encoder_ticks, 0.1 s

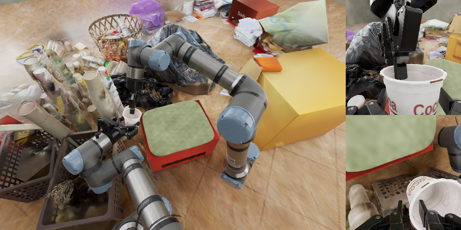R joints 112 -74 64 -71 -61 138, 422 181 393, -31 40 -86, -80 38 46, 30. L joints 93 -112 136 -167 -147 33, 381 203 381, 47 -81 -34, -87 -50 0, 79. Camera -97 249 1016, 51 -29 -81, -51 -86 -1
3319,1206,2775,1244,1357,3616,30,3104,776,3600,153,379,2425,79

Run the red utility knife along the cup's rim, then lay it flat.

3289,1223,2680,1343,1348,3582,47,3103,776,3600,153,379,2425,39
